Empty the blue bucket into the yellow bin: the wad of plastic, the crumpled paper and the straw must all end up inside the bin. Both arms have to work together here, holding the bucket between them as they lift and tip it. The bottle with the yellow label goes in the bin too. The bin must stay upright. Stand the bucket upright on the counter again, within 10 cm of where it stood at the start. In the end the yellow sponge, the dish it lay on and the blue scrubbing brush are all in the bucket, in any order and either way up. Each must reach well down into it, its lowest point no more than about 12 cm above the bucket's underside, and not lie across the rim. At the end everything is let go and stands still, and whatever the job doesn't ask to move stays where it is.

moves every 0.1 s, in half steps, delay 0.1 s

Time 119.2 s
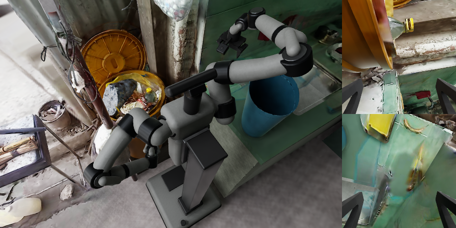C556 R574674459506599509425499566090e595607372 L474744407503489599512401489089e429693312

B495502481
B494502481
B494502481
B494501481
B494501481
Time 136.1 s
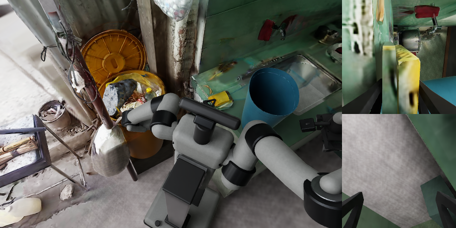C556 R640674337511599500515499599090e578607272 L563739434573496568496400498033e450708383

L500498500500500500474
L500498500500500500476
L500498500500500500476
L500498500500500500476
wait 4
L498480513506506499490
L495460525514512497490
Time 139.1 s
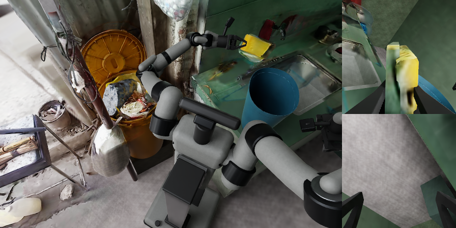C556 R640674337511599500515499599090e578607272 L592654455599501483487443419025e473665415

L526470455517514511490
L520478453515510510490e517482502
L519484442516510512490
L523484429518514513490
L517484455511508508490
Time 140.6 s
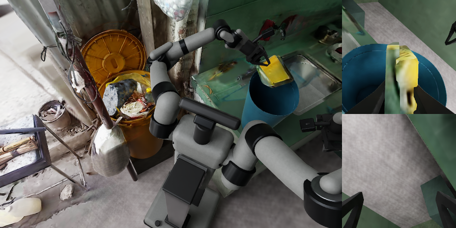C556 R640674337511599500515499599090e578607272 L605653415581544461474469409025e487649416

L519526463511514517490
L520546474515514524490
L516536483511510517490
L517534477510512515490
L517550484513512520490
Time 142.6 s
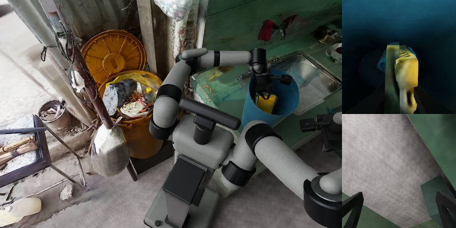C556 R640674337511599500515499599090e578607272 L616696405538587471458488410025e515644409

L507514505
L507514505504500500490
L506514511504500500490
L505510509
L504504507
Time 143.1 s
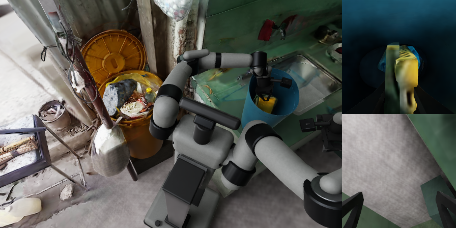C556 R640674337511599500515499599090e578607272 L616700405537589473457491410025e516645409

L505500504
L505498504
L503498505
L503500505
L502500504
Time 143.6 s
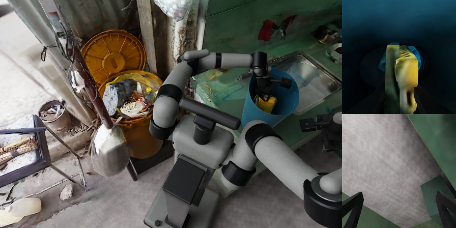C556 R640674337511599500515499599090e578607272 L617700405537589473457491410025e517645409

hold
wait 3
L500504500
L500510500
L501510502
L501512502
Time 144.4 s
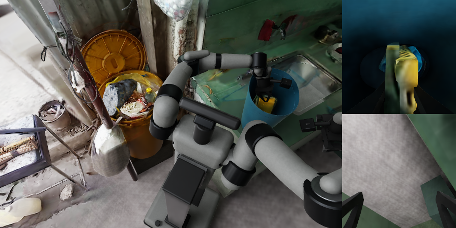C556 R640674337511599500515499599090e578607272 L617701405537589473457491410025e517646409

L501512502
L499512503
L499512503
L499512503
L498512501
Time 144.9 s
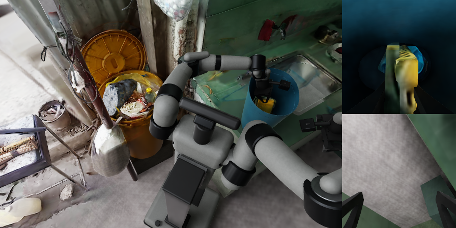C556 R640674337511599500515499599090e578607272 L617704405537589473457491410025e517648409

L500512500
L500512500
L500510500
L498514501
L500500500
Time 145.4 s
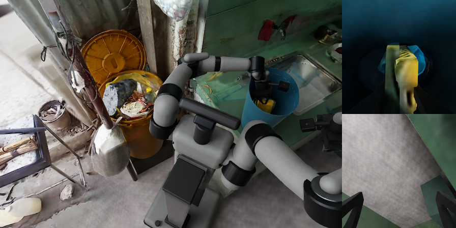C556 R640674337511599500515499599090e578607272 L617706405538588473457491410025e517649409

L500500500500500500490
hold
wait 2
L498500501500500500528
L498500501500500500528
L500500500500500500524
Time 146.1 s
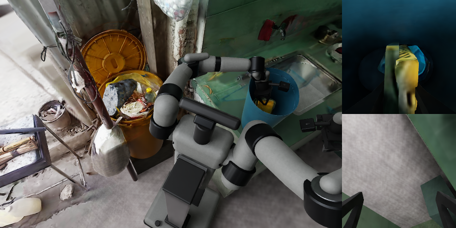C556 R640674337511599500515499599090e578607272 L618706405538588473456491410037e517649409

L500498500500500500506
hold
hold
hold
hold
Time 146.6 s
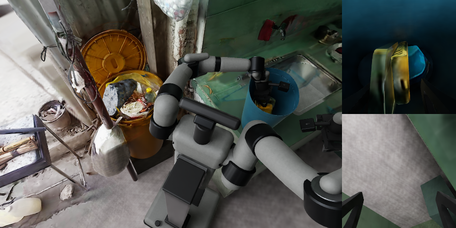C556 R640674337511599500515499599090e578607272 L618707405538588473457491410052e517649409

hold
L510472497503500494500
L520444494505500488500
L530406489508500480500
L536386490509500475500
L526380493504498478500
L513382495498496483500
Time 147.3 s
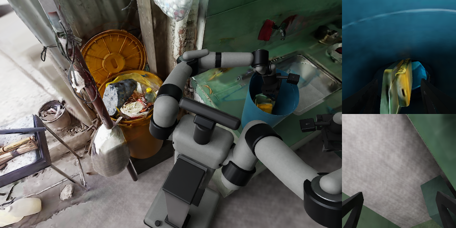C556 R640674337511599500515499599090e578607272 L624688403551583477456502410052e516645409

L496382505490494490500
L485382506483492493500e490470498
L487430505487494498500e494486501
L493480504
L495510498
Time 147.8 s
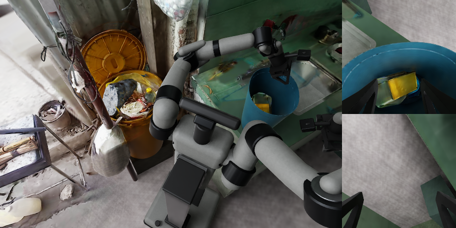C556 R640674337511599500515499599090e578607272 L624663404560576474460500408052e514639408

L497504499
hold
hold
hold
hold
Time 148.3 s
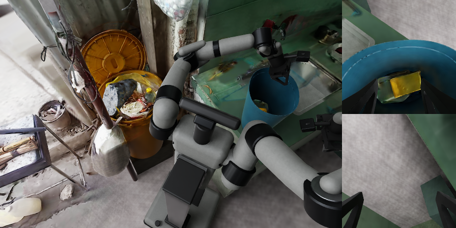C556 R640674337511599500515499599090e578607272 L624664404559576473460499408052e514639408

hold
hold
hold
hold
hold
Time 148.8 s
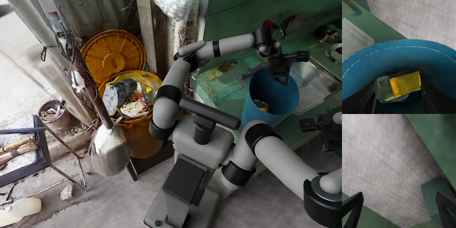C556 R640674337511599500515499599090e578607272 L624664404559576473460498408052e514639408

hold
hold
hold
hold
hold
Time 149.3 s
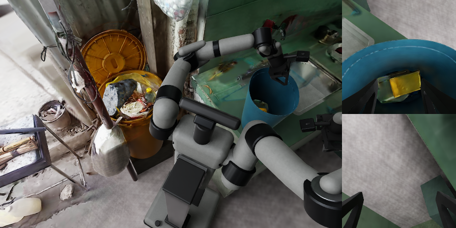C556 R640674337511599500515499599090e578607272 L624664404559576473460498408052e514639408

hold
hold
hold
hold
hold
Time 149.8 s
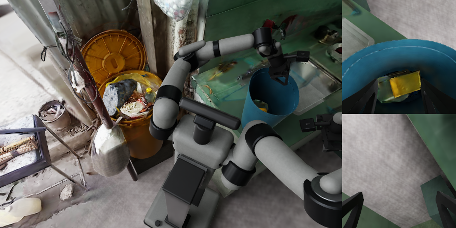C556 R640674337511599500515499599090e578607272 L624664404559576473460498408052e514639408

done
